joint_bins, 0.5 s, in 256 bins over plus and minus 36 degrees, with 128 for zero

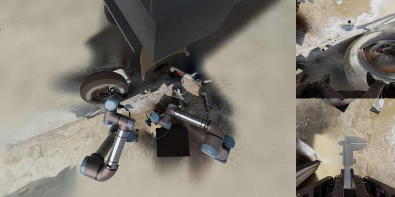R joints 156 -50 72 -112 -90 125, 179 245 81, 0 -1 -100, 86 52 0, 16. L joints 73 -127 113 -103 -81 -16, 370 545 416, 49 1 -87, -3 100 -1, 88. Camera 90 299 1480, 22 1 -97, 5 -100 0

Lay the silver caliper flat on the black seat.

127 119 95 172 127 151 1 128 128 128 128 128 128 255
